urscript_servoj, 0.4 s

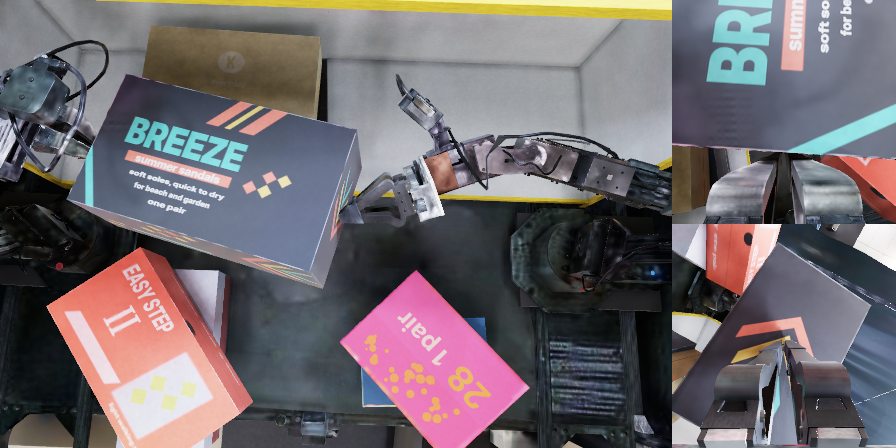R joints -14 -25 23 66 33 -4, -10 -40 402, -28 93 -22, -47 6 88, 0. L joints 53 -39 10 -35 100 50, 58 275 386, -18 -58 -79, -98 21 6, 0. Camera -147 -29 989, 20 1 -98, 4 -100 0
servoj([-0.2500, -0.4333, 0.4029, 1.1443, 0.5766, -0.0655]) # right
rq_move(255) # right
servoj([0.9171, -0.6806, 0.1796, -0.6133, 1.7488, 0.8727]) # left
rq_move(255) # left

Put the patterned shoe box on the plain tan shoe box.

servoj([-0.4713, -0.3308, 0.3894, 1.3216, 0.7073, -0.2428]) # right
servoj([1.0899, -0.6121, 0.1447, -0.7200, 1.7744, 1.0104]) # left
